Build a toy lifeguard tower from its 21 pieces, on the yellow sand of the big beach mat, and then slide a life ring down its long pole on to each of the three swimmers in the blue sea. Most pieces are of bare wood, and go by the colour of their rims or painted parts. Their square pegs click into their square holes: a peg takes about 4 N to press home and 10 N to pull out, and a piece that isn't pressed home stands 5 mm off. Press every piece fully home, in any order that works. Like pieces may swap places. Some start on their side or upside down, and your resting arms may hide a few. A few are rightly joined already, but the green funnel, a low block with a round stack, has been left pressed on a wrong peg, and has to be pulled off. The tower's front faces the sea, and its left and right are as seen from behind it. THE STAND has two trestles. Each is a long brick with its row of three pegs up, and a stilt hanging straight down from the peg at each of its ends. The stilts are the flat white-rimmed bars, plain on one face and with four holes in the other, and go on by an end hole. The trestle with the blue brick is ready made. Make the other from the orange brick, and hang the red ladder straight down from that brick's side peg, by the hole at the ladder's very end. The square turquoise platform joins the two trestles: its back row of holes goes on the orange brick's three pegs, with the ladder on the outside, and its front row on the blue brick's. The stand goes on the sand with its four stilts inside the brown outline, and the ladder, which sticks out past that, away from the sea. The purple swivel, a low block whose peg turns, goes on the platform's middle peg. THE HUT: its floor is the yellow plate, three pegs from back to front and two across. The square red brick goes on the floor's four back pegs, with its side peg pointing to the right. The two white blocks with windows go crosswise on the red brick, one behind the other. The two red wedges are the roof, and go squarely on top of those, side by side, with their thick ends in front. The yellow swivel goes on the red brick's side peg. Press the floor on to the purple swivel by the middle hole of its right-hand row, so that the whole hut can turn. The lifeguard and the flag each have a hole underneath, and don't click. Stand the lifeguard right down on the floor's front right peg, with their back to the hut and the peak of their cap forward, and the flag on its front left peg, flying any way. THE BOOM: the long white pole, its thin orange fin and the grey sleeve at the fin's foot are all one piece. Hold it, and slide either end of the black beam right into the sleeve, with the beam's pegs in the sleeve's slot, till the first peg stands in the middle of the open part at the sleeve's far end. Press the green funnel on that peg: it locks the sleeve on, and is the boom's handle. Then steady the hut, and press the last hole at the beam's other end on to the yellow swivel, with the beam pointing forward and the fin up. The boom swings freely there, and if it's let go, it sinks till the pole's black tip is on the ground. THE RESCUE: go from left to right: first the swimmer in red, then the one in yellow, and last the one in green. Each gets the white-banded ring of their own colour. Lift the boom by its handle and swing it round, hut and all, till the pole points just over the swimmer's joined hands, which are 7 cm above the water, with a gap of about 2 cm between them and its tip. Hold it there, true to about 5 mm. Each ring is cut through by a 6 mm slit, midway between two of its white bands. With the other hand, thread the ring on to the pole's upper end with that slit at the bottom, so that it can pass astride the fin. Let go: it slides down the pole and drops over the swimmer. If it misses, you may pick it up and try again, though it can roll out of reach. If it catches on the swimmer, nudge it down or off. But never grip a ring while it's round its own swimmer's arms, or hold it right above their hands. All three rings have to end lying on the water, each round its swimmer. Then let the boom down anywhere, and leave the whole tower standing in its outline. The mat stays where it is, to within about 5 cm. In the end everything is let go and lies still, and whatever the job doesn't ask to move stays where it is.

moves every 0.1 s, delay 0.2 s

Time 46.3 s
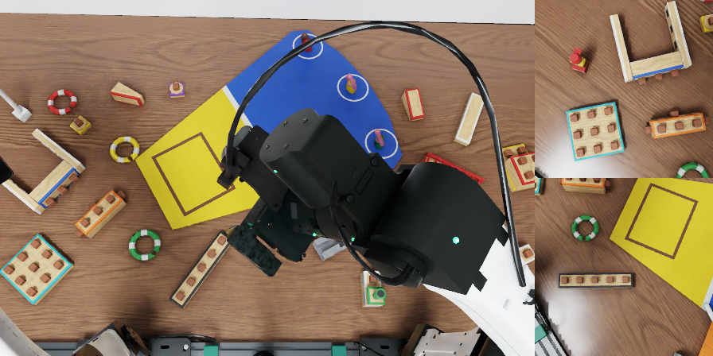C569 R498632294448580531554502584101 L402642302467587537577502564100

R497496499 L498494502
R497496499 L498494502
R497496499 L498495501
R497496499 L499496501
R497496500 L499498501
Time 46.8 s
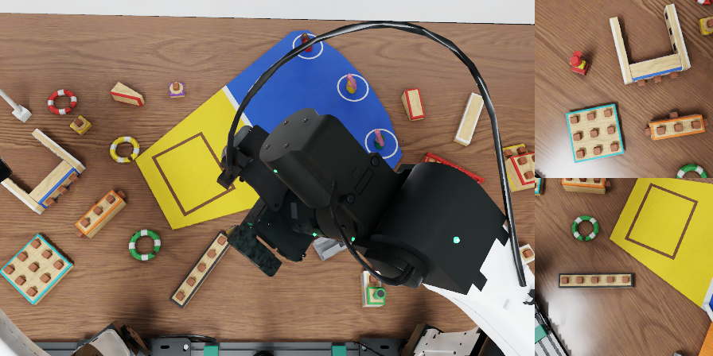C569 R498632294448580531554502584101 L402642302467587538577501564100

R499497501
R500499501
hold
hold
R505501512500504500500 L497499511501502501500
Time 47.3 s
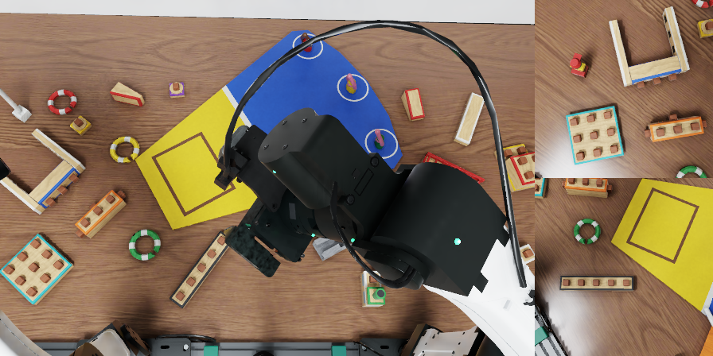C569 R497631294447579532553502585101 L402641303467586538577501564100

R510502524500508499500 L494500523501504501500
R520505546500516499500 L487505545501507501500
R527507563499522499500 L483510562501510501500
R538509572499526498500 L484517573500511500500
R545509573499527499500 L488522577500511500500
R553509570499527499500 L494525578501511500500
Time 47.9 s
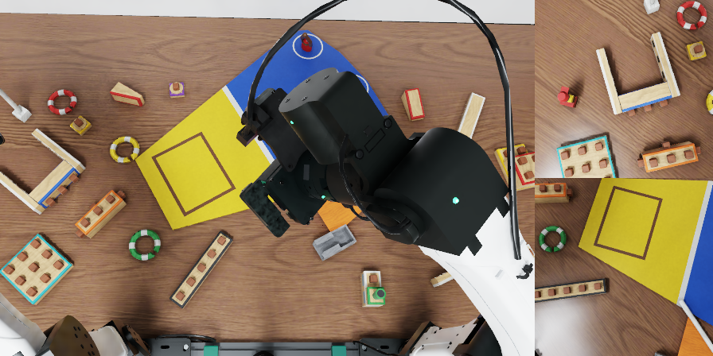C569 R504633308455580539567501574101 L396643318469586541581501559100

R559508566499527499500 L498527578501511501500
R564508560499526499500 L503529571501510500500
R568509556498526499500 L506529565500509500500
R572510549498526499500 L505522543500506500500
R576511544498525499500 L503514527500504500500
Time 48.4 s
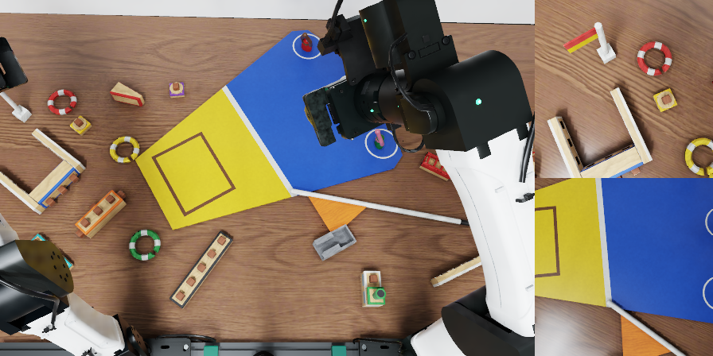C569 R529638335475583550590501543101 L394655350475586545589501546100

R574511534498523500500 L502504512
R570509528498522500500 L502499508
R548505519499515500500 L503499506
R529503512500509500500 L504500506
R513502505500504500500 L503501506
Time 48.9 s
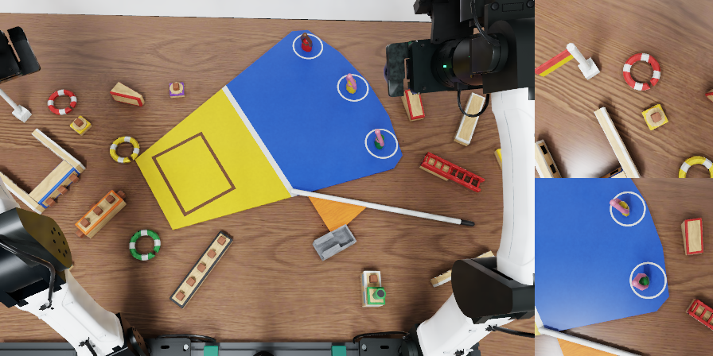C569 R559643349493586551599501511101 L394660357477586545590501543100

R508500503 L504501505
R506500502 L504502505
R506500502 L504502505
R506500502 L504502505
R506500502 L504502505
R506500502 L504502505
R506500502 L504502505
R504500502 L504502505
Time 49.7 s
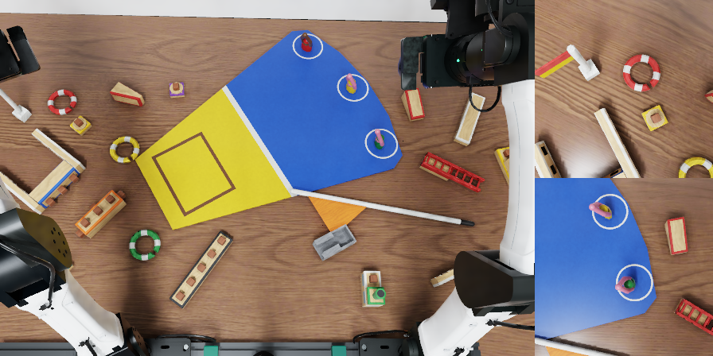C569 R563644351496586551600501507101 L394660358477586546590501543100

R502500502 L504502505
L504502505
L504502505
L503502505
L502502504
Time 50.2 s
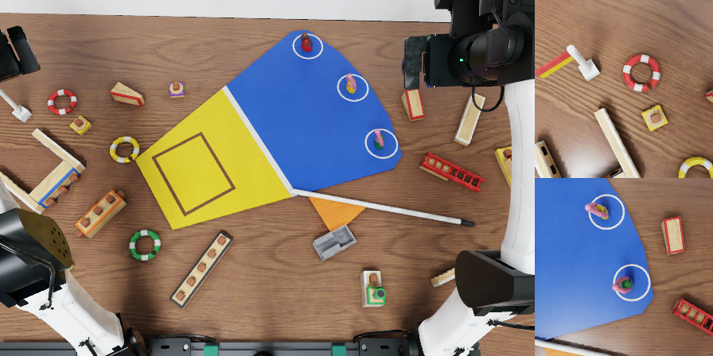C569 R564644351496586551600501506101 L394660358477586546590501543100

L501501503
hold
hold
hold
hold
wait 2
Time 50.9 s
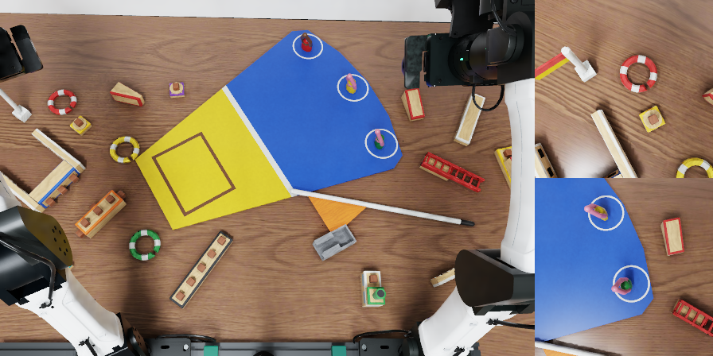C569 R564644351496586551600501506101 L395660359478586546591501542100

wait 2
R508507504499503500500 L510494501501502501500
R517513507498505500500 L520489503501504501500
R537522514497511500500 L543482504501510501500
R552531518496514501500 L560476503501513500500
R565536519495517501500 L574472497501516500500
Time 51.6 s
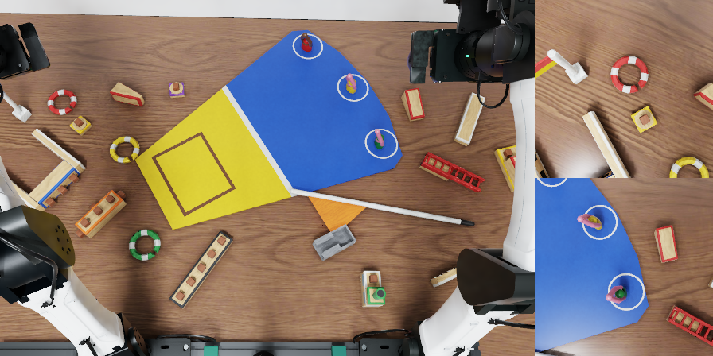C569 R568644354498584554600501502101 L400660360480586547592501538100

R570538515495518501500 L579464492502518501500
R570537510496518501500 L580459483504518501500
R569537506496517501500 L578457478505519501500
R557529501497514501500 L575462470503519501500
R545522499498511501500 L572467467502519500500
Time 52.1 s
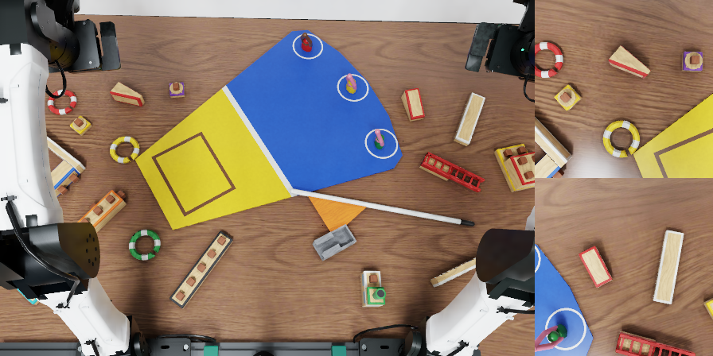C569 R598654362512584554597501477101 L432654360493588547599501512100

R522515498498506501500 L558473469502515500500
R508512497498503502500 L543478472502512500500
R499512497497501502500 L522482479502506500500
R498512497496500502500 L508485484503502500500
R498511497497500502500 L500486488503500500500
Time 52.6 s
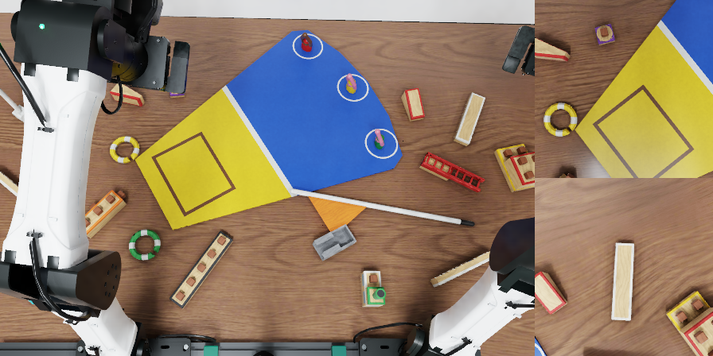C569 R614657362519583553594500465101 L459647350505589546599501487100

R498511497497500502500 L498488489
R497511497497500502500 L498489490
R497511497497500502500 L498489490
R497510497497500502500 L498489490
R497511497497500502500 L498489490
R497511497497500502500 L498490490
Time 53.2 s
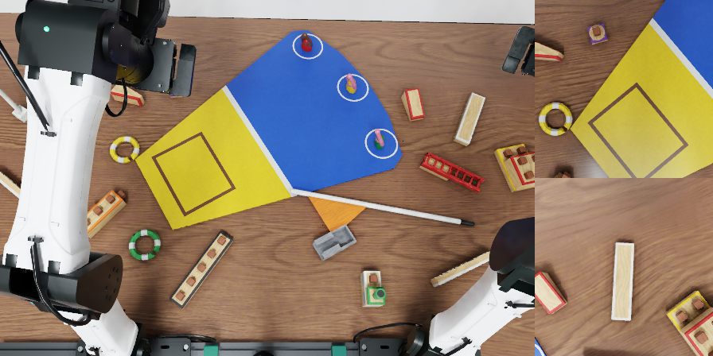C569 R614658362519583553594500465101 L461646349506589546599501485100

R497511497497500502500 L499493493
R497511497497500502500 L499499497
R497511497497500502500 L499502499
R498507497497500502500 L499503500
R498503498 L499503500
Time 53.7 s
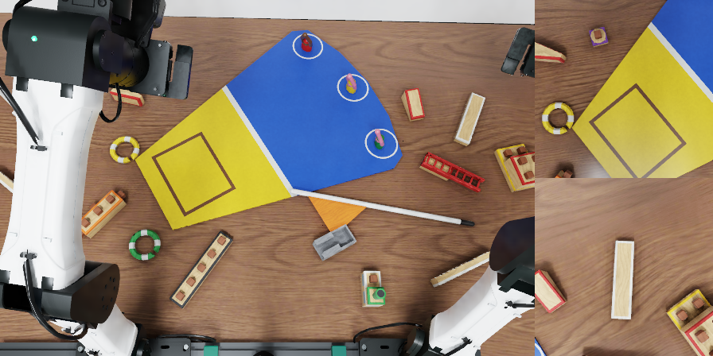C569 R614659362519583552594500465101 L460643346506587549599501485100

R498502499 L499503500
R499501499 L499503500
R499501499 L499503500
R499501499 L499503500
L499503500
L499503500
L500503500
L500503500
L500503500
R499498500 L500503500
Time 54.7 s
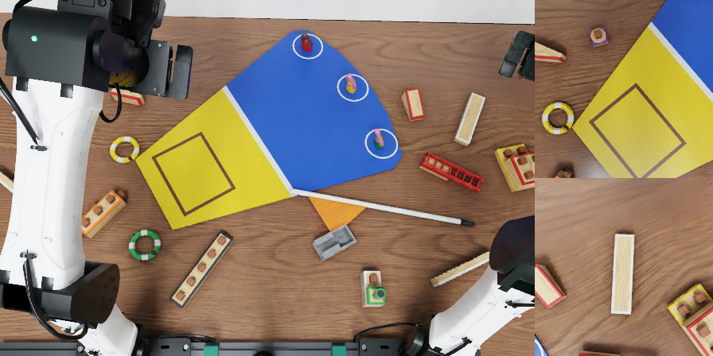C569 R613661361518585550594501465101 L460643346506587549599501485100

R500497501 L500503500
R500496501 L500503500
R500496501 L500503500
R500490491501501499500 L510501498500503500500
R501485482501502500500 L521500496500506500500
R502472461502504499500 L544499487501513500500
R502457443504505498500 L560496479501518499500
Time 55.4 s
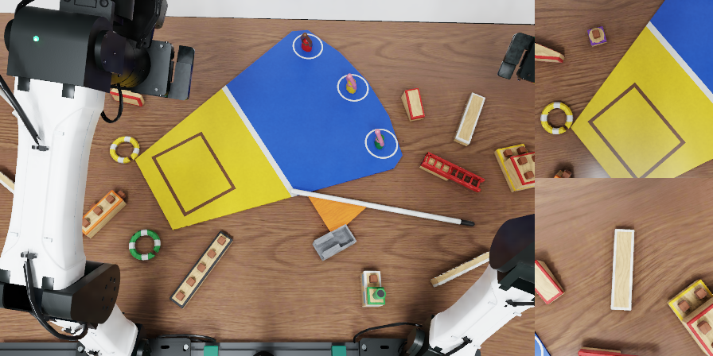C569 R613661360518586548593501464101 L462643346507587548599501484100

R498446428507506497500 L570494468502523499500
R495445423508507497500 L572492462503524499500
R490457419506507497500 L570492455503525499500
R488468419505507498500 L568492451503525498500
R483478419504507498500 L562494445502525498500
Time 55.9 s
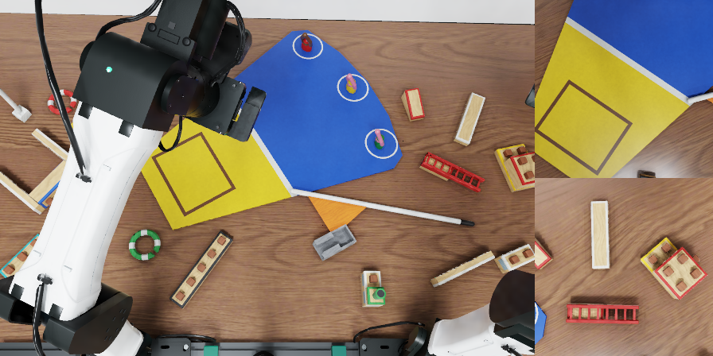C569 R613646336523584549590501456101 L489643332521588544589501455100

R480483419504507498500 L558496441502525499500
R479490430504506498500 L548496441501524499500
R481495441503505498500 L540497444501522498500
R486500463502503498500 L525497460501515498500
R492503481 L516498474501510499500
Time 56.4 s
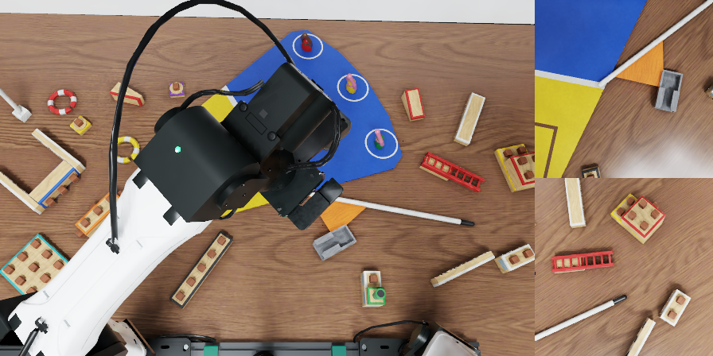C569 R605637303532580551584501446101 L514641306537587533565501424100

R497504492 L508498489501504499500
R499505496 L504499496
R498505497
R498505497
R498504497
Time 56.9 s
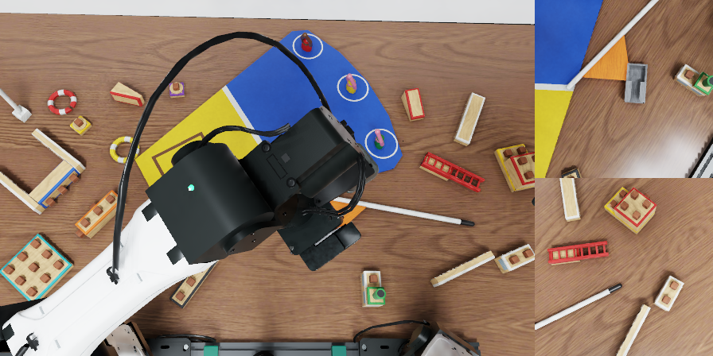C569 R602636297534578552583501444101 L519640296541586529555501417100

R498504497
R498504497
R498504497
R498504497
R498504497
R498502497
R498500498
hold
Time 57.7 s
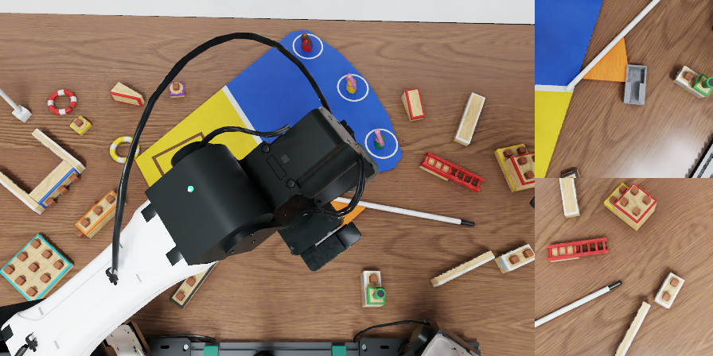C569 R602637296534579551583501444101 L519640296542586529556501417100

hold
hold
R498508509496493500461 L499517508496498505460
R496517520492486501461 L498532516492496510460
R489529530487473500481 L493554524487493516480
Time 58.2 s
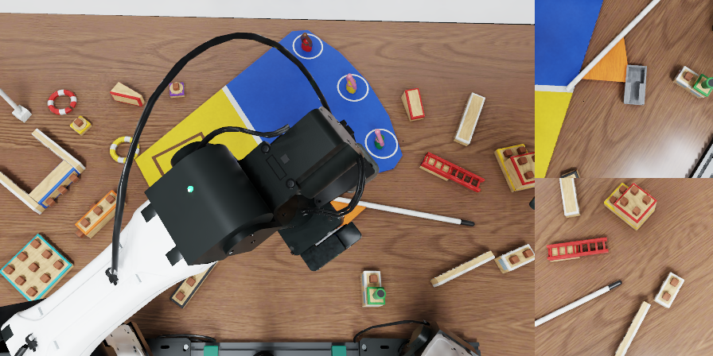C569 R602637296534579551583501444091 L519640296542586529556501417090

R481539538484461499500 L488573531482490522500
R472545540483451498500 L479585530478489526500
R466546538484445498500 L473586528476488526500
R459545533487441499500 L465584521474488526500
R456545530489439500500 L460582517473488525500
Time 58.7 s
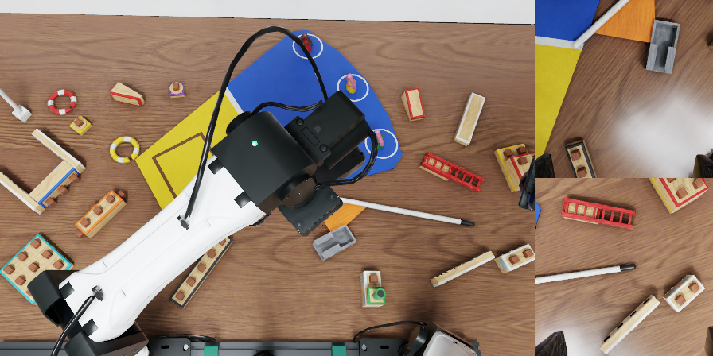C569 R597651307514590542598495479063 L515662304518597516564501423060

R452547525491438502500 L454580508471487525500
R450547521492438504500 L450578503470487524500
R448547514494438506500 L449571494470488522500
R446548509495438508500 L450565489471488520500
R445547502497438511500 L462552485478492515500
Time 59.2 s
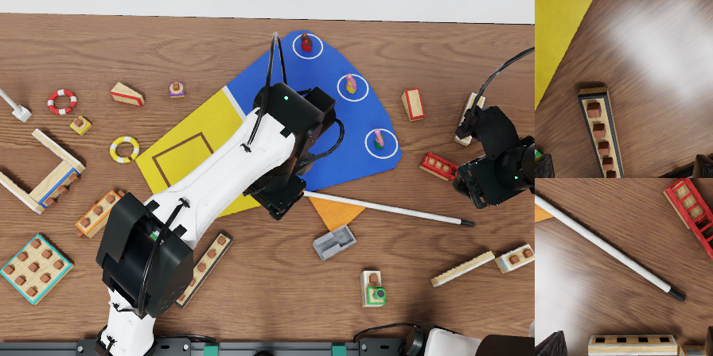C569 R582671316485596523586501551063 L498694310483597481576501436060

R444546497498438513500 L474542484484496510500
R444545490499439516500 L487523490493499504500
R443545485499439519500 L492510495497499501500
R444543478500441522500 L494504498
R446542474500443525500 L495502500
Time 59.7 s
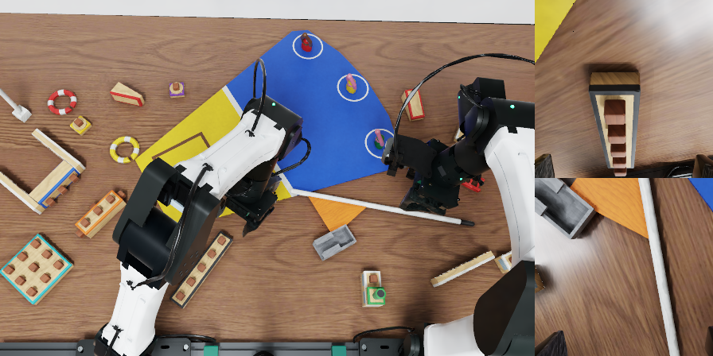C569 R562691316465593493525517595063 L487710305471587461581501442060

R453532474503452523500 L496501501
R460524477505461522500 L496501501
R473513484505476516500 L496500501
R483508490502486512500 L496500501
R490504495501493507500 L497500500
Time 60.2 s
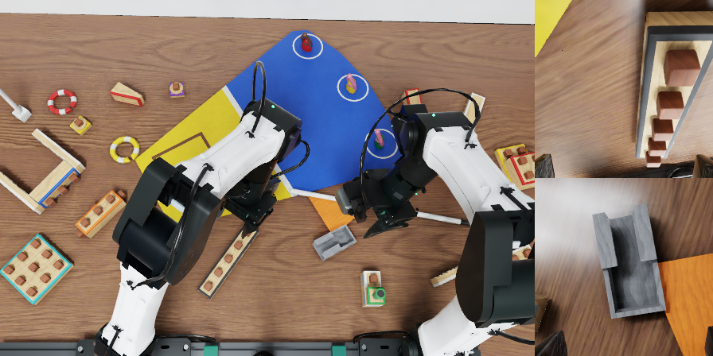C569 R545706307456584468461515591063 L486711305471587460581501442060

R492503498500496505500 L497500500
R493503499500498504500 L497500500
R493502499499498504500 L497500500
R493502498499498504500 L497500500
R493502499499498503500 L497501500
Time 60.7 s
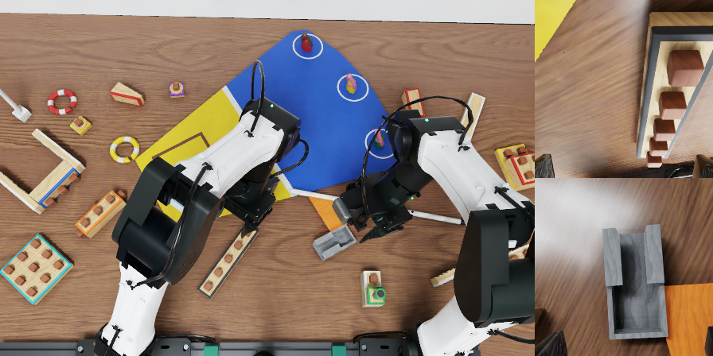C569 R544707306454582466454511588063 L486711305471587460582501442060

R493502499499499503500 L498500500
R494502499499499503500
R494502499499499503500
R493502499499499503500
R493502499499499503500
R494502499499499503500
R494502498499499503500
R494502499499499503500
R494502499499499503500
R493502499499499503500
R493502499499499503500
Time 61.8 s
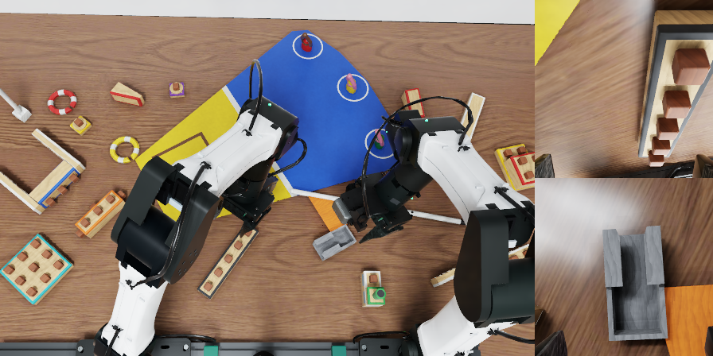C569 R544707306454582466453510588063 L485711305471587459582501443060

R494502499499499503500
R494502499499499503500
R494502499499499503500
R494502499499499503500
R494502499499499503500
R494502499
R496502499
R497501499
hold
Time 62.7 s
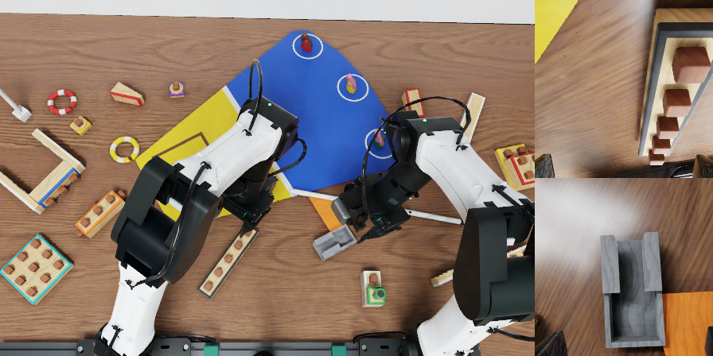C569 R542708306453581465453510588063 L485710305471587459582501443060

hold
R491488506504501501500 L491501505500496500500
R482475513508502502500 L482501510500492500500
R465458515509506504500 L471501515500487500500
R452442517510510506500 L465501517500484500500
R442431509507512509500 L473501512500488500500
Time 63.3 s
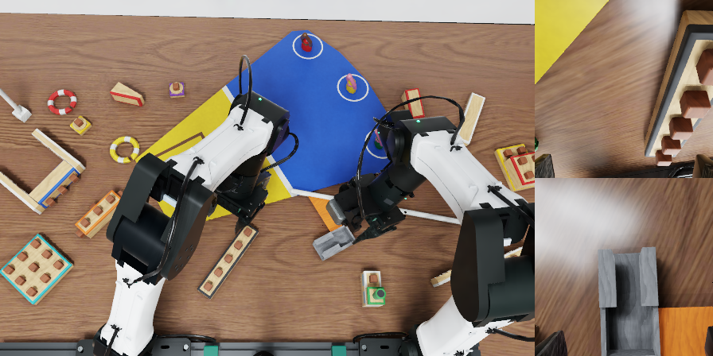C569 R539706306452581466451508587063 L482710308473587458585501448060

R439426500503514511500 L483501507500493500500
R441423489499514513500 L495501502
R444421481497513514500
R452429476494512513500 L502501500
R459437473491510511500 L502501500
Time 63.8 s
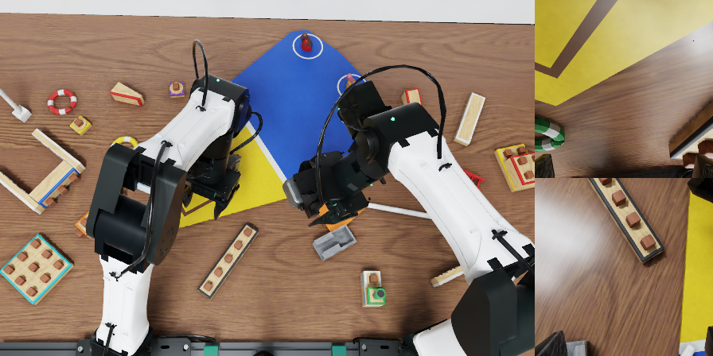C569 R516683308441578478457493590063 L473710312480587454592501461060

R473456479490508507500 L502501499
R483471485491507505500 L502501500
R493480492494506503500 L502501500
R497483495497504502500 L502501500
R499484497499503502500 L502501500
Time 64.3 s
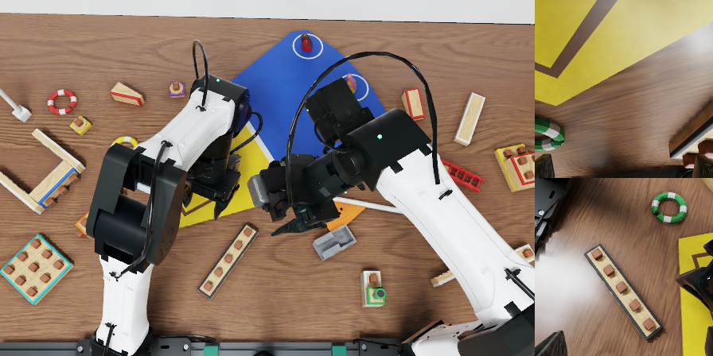C569 R502668300433570476464498593063 L473710312480587454592501461060

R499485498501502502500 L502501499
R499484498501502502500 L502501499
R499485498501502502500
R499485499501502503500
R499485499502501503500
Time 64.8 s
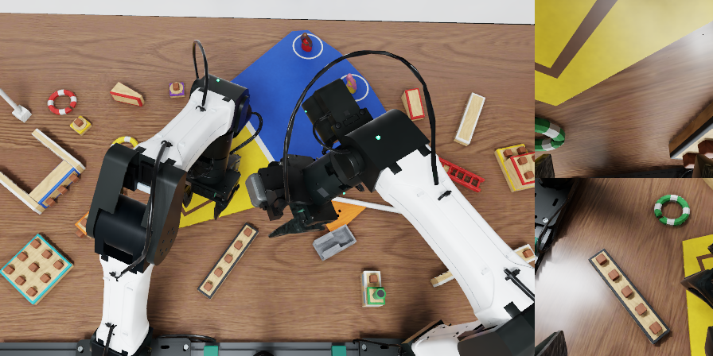C569 R502668300432569475466501594063 L473710312480587454592500461060

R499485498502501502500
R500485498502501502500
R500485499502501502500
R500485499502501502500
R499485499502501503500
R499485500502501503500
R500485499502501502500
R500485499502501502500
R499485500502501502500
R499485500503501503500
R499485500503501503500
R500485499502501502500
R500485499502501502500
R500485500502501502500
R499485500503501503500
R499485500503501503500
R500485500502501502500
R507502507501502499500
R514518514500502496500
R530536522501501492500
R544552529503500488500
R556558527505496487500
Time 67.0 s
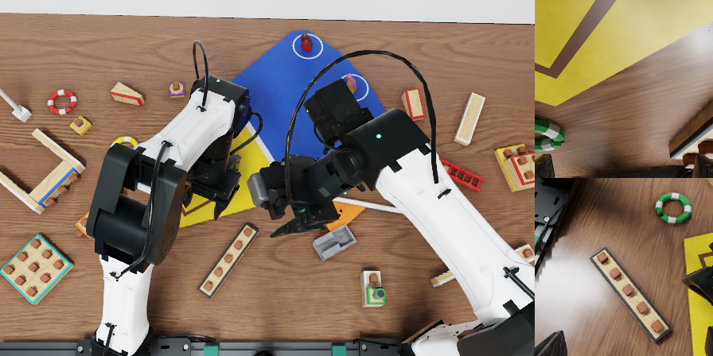C569 R503670301433569474466502594063 L473711312480587454592500460060

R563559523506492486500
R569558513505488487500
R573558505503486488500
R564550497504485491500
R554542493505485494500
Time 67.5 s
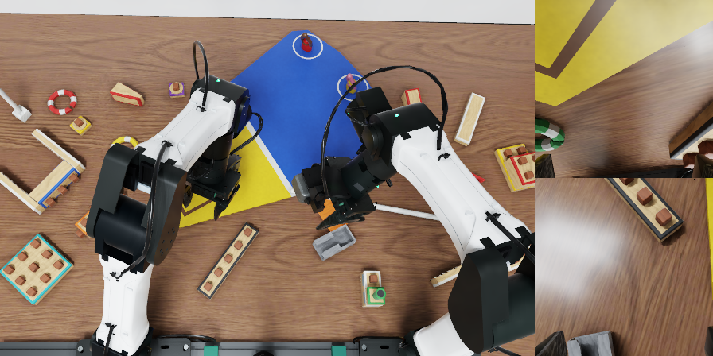C569 R526694308445578472465509593063 L473711312480587454592500460060

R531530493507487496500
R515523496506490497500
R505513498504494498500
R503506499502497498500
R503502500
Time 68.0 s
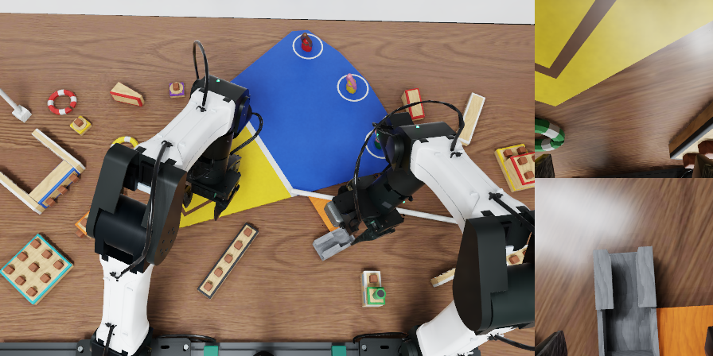C569 R540708305453582468453507588063 L473711312480587454592500460060

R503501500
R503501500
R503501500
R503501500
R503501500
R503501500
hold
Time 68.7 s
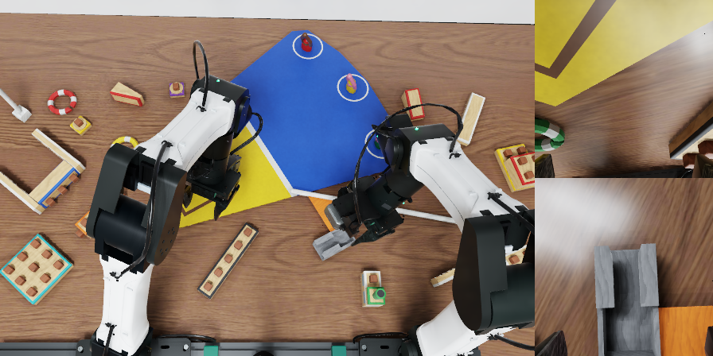C569 R540709305454583468452507587063 L473711312480587454592500460060

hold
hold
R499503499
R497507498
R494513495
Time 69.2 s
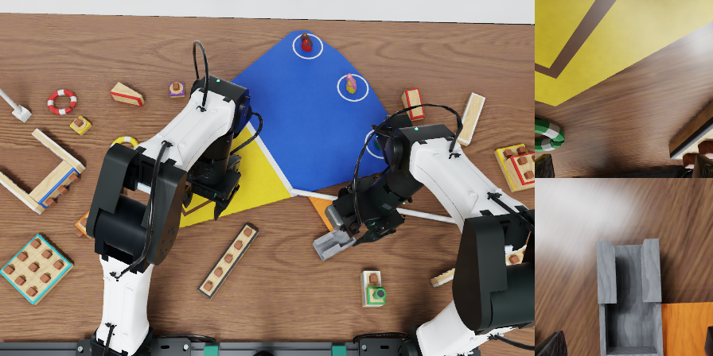C569 R541710305455583468451507587063 L473711312480587454592500460060

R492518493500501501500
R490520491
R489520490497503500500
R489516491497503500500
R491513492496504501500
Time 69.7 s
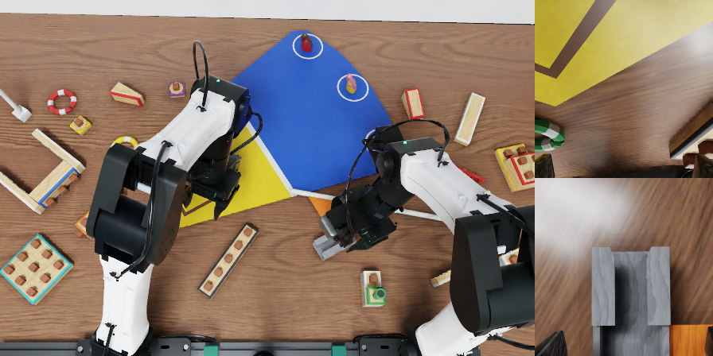C569 R538716303456585470449504586063 L473711312480587454592500460060

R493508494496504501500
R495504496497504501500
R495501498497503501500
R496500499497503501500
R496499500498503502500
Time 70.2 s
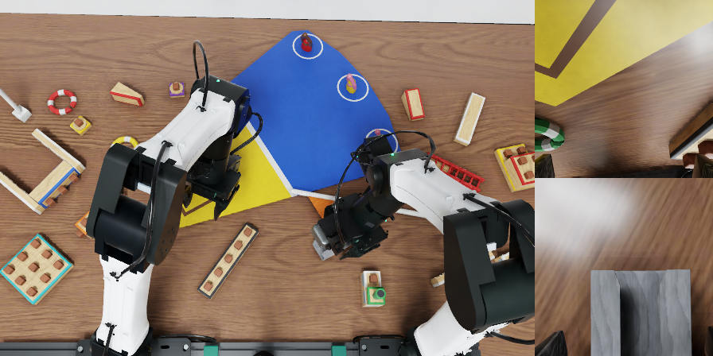C569 R536721301457585469449505586063 L473711312480587454592500460060

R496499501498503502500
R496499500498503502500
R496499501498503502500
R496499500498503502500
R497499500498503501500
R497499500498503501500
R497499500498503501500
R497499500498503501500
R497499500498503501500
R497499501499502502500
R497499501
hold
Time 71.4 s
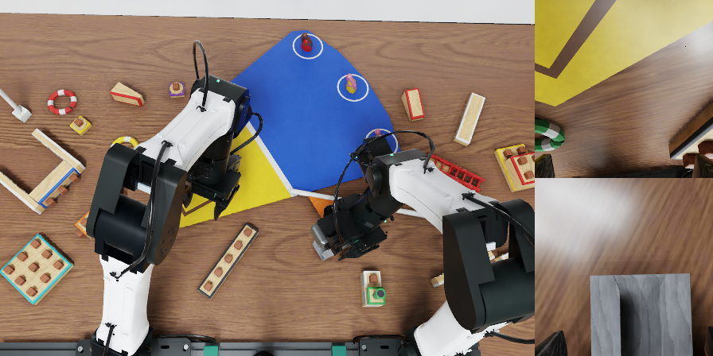C569 R536721301456584469450506587063 L473711312480587454592500460060

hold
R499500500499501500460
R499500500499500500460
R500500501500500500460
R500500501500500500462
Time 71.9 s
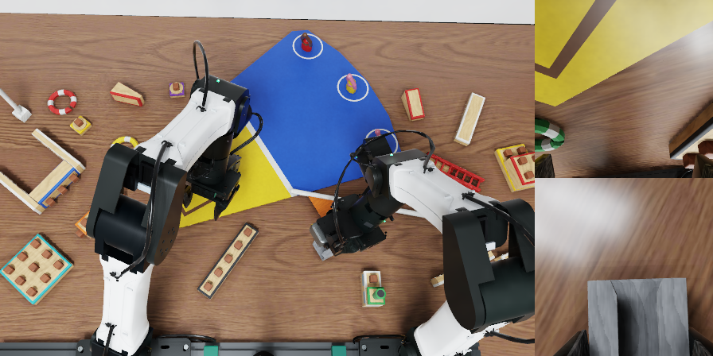C569 R535721301455584469451506587041 L473711312480587454592500460060

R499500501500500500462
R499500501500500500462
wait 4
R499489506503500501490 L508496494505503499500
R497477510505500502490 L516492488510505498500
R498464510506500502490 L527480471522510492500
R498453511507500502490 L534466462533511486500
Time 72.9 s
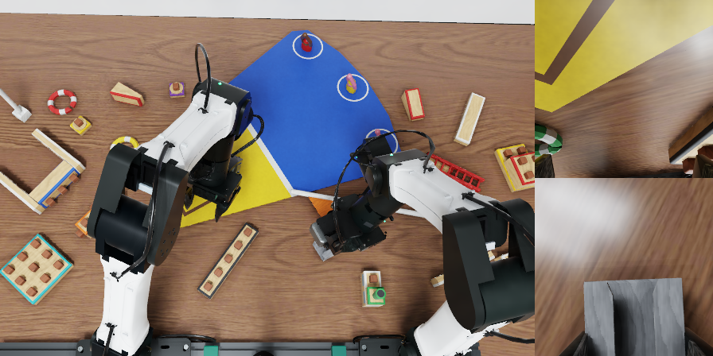C569 R535721301455583468451507587039 L474713311479587455591501458060

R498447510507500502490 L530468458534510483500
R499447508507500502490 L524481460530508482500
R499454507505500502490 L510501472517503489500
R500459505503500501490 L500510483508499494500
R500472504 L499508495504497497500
